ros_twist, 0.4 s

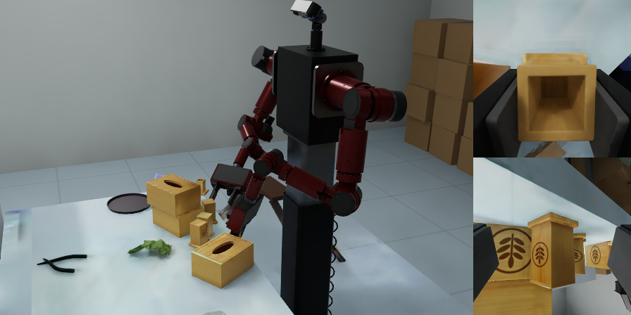R 365 -20 52, 61 55 -57, -67 74 0, 70. L 413 275 55, 24 -24 -94, -71 -70 0, 31. Camera 940 1743 901, -32 -88 -34, -94 34 0

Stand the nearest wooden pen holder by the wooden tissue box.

right_twist: {linear: {x: 0.000, y: 0.000, z: 0.000}, angular: {x: 0.00, y: 0.00, z: 0.00}}
right_gripper: {position: 0.069}
left_twist: {linear: {x: 0.001, y: -0.002, z: -0.010}, angular: {x: 0.00, y: 0.00, z: 0.00}}
left_gripper: {position: 0.025}
